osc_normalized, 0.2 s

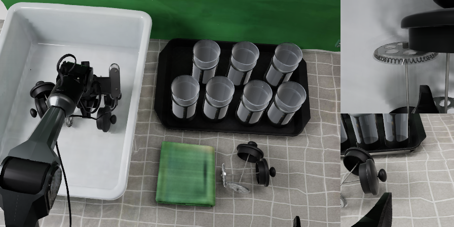R 176 -296 134, 94 0 -33, -2 -100 -4, 100. L 484 277 66, 28 9 -96, -95 -13 -29, 33. Camera 14 21 1014, 42 3 -91, 8 -100 0

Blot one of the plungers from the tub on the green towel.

[0.000, 0.000, 0.000, 0.000, 0.000, 0.000, -1.00, -0.002, -0.001, 0.000, 0.000, 0.000, 0.000, 0.35]
